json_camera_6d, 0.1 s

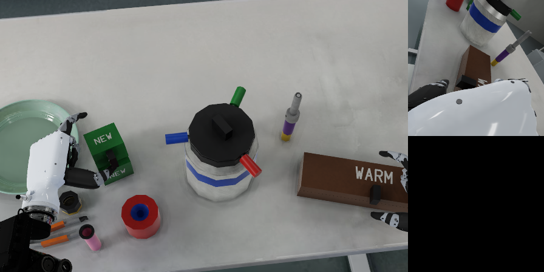R 302 86 876, -83 -11 54, 8 -99 -8, 95, tips -28 93 193, -25 203 201, -38 125 157, -59 130 148, -79 136 140. L -184 13 893, 69 -27 67, -46 -88 11, 93, tips 8 87 193, 4 212 193, 23 127 151, 45 133 145, 66 138 140. Camera 888, 0 -47 -88
{"right": {"position": [0.302, 0.086, 0.876], "rotation": [-0.547, 0.024, -0.837, 0.080, -0.994, -0.080], "gripper": 0.095, "thumb": [-0.028, 0.093, 0.193], "index": [-0.025, 0.203, 0.201], "middle": [-0.038, 0.125, 0.157], "ring": [-0.059, 0.130, 0.148], "little": [-0.079, 0.136, 0.140]}, "left": {"position": [-0.184, 0.013, 0.893], "rotation": [-0.560, 0.384, 0.734, -0.458, -0.882, 0.112], "gripper": 0.093, "thumb": [0.008, 0.087, 0.193], "index": [0.004, 0.212, 0.193], "middle": [0.023, 0.127, 0.151], "ring": [0.045, 0.133, 0.145], "little": [0.066, 0.138, 0.140]}}

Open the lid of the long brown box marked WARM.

{"right": {"position": [0.301, 0.086, 0.887], "rotation": [-0.542, 0.024, -0.840, 0.082, -0.993, -0.081], "gripper": 0.095, "thumb": [-0.028, 0.093, 0.193], "index": [-0.025, 0.203, 0.201], "middle": [-0.038, 0.125, 0.157], "ring": [-0.059, 0.130, 0.148], "little": [-0.079, 0.136, 0.140]}, "left": {"position": [-0.185, 0.007, 0.885], "rotation": [-0.556, 0.389, 0.735, -0.457, -0.881, 0.121], "gripper": 0.093, "thumb": [0.008, 0.087, 0.193], "index": [0.004, 0.212, 0.193], "middle": [0.023, 0.127, 0.151], "ring": [0.045, 0.133, 0.145], "little": [0.066, 0.138, 0.140]}}
